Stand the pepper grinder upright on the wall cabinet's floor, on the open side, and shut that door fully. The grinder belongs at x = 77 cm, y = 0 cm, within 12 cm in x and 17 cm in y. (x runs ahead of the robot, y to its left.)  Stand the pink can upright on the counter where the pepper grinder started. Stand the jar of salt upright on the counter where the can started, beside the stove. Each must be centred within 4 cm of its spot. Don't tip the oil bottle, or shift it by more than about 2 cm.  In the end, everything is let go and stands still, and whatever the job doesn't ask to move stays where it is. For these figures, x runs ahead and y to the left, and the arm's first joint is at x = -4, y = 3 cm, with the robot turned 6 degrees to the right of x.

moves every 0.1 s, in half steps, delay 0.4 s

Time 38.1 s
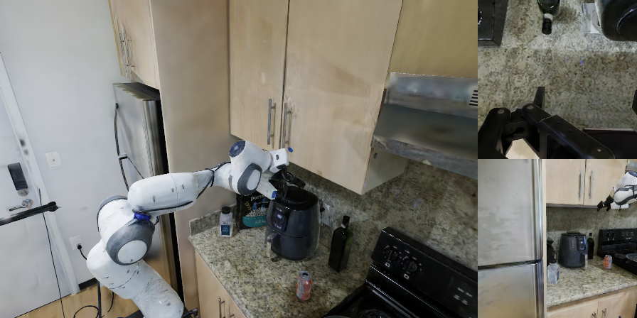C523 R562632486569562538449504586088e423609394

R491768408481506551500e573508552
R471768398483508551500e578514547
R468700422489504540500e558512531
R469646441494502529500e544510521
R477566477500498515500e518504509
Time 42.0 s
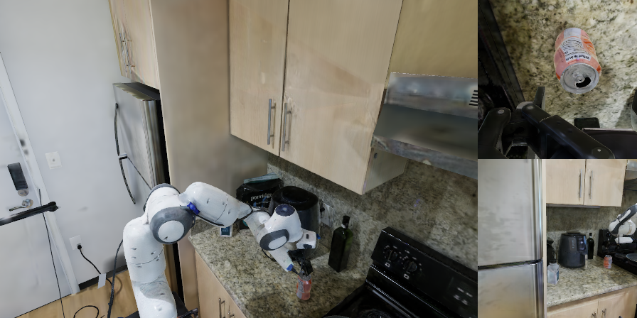C523 R566717460528595513456500590088e446610413

R534578514
R541594516
R541588516
R539580515
R535572514
R530556513
R524544511
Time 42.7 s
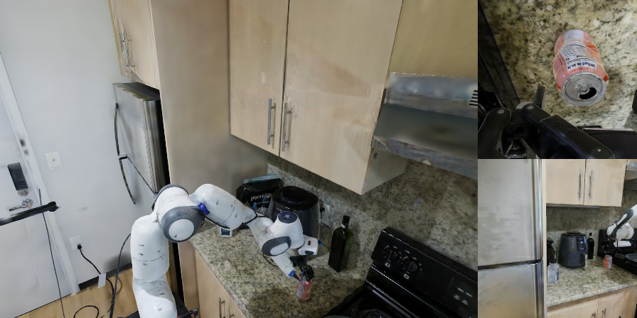C523 R569727461527595513457500590088e453613417

R517524507501498498460
R511508505501498496460
R508498502501498496460
R506494502501498496460
R502496501501498498460
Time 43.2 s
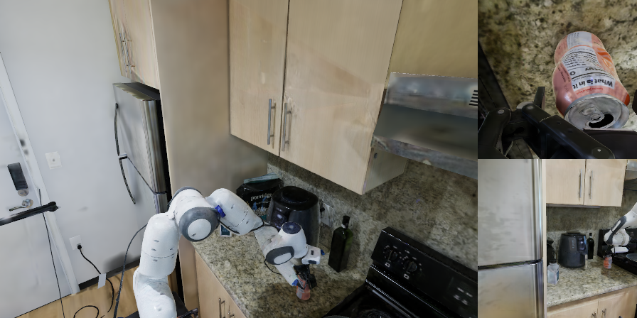C523 R574740463526596513457500590086e462618423

R501496502501498498460
R501496502501498498460
hold
hold
hold
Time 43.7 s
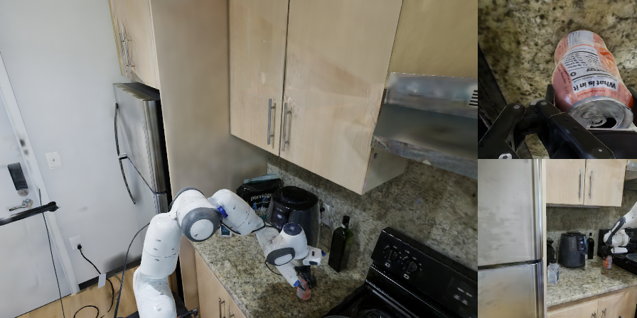C523 R575741463527595513457500590070e464619423

hold
R487480496
R474460495
R447450489
R418448483
R410458481
R396466477
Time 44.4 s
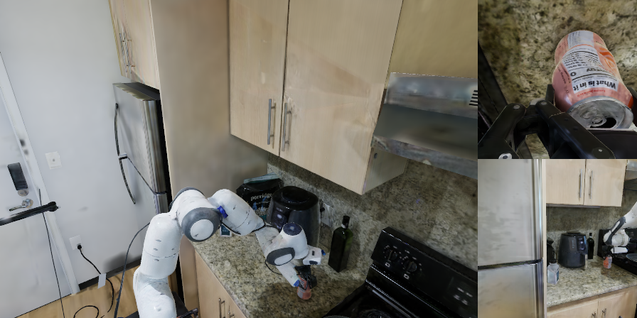C523 R575740463528595514456500590070e463618423

R396474477
R403480477
R412482479
R424484481
R436486484
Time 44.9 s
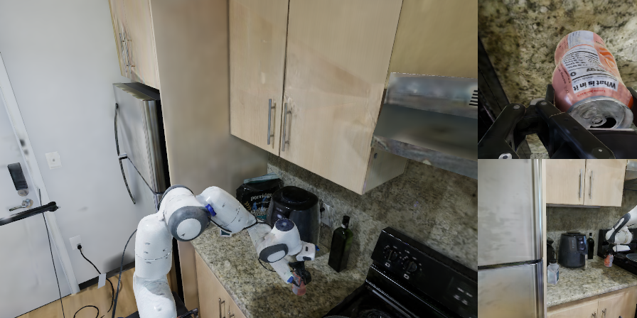C523 R567733462529595515455500589070e455614418

R446488487
R451490488
R457492490
R459492492
R460492493
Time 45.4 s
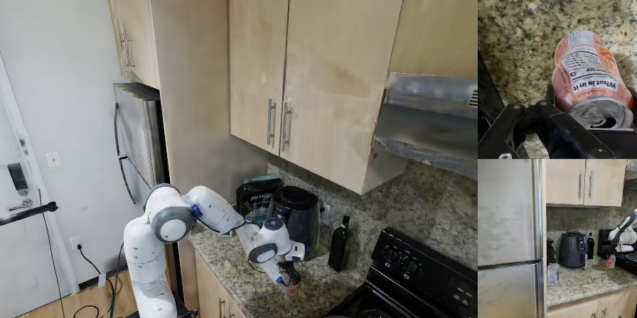C523 R556731460528595515455500589070e446610413

R462492493
R466494495
R472494496
R476496497
R480496498
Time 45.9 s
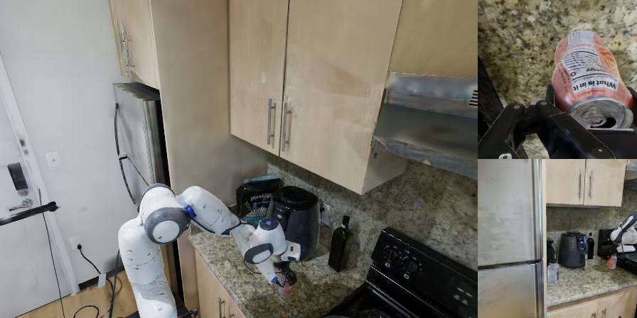C523 R552730459528595514455500589070e442609411

R482496499
R482496499
R484496498
R488496497
R493498496
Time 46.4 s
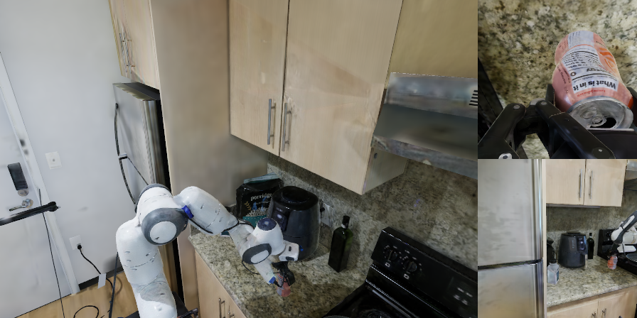C523 R550730458528595514455500589070e440609410

R497498495
hold
hold
hold
hold
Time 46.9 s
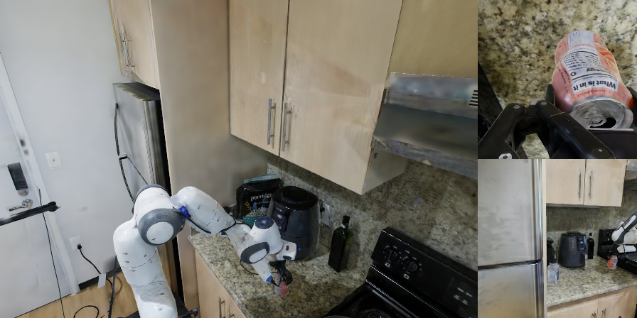C523 R548729458528595514456500590070e438609409

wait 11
R501502513500496500490e505500504
R489502547500490500490e507502510
R470504598500480500490e512502518
R444504653500468500490e515504529
R413506702500458500490e516506540
R380508738500452500490e516508552
R343510759500448500490e512508562
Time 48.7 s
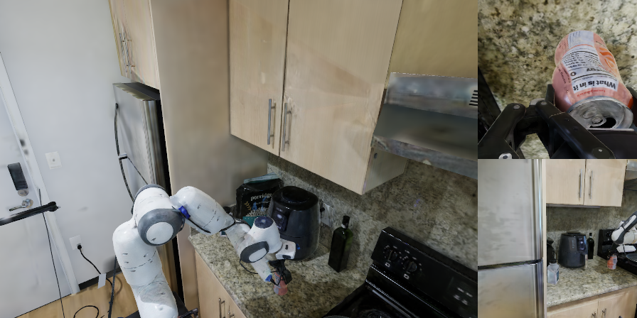C523 R546729461527595514454500589070e438609410

R383510683500462500490e511508549
R359512680498460499490e506508552
R330512680498454499490e499510556
R275510698500446500490e486512563
R323508647499462502490e490510549
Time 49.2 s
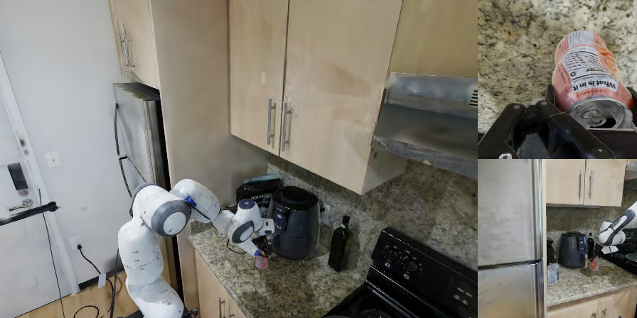C523 R525729500522595522430500572070e439609416

R308510635499462502490e482510549
R303510616500460500490e476510549
R279510612500456500490e467512551
R278512595500460500490e464512548
R313510572498468499490e466510538
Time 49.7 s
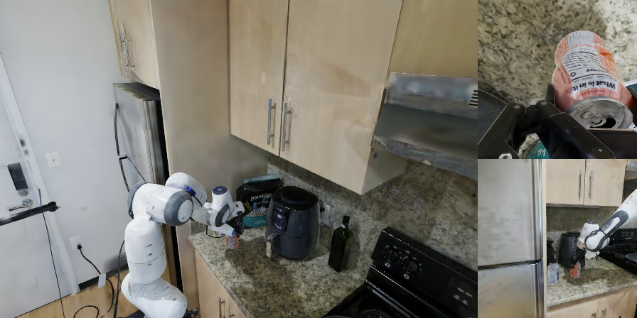C523 R488731534514595527412500547070e437611425

R380508543498478499490e477508529
R450506523498490499490e489506518
R495504511
R513502506
R510502503
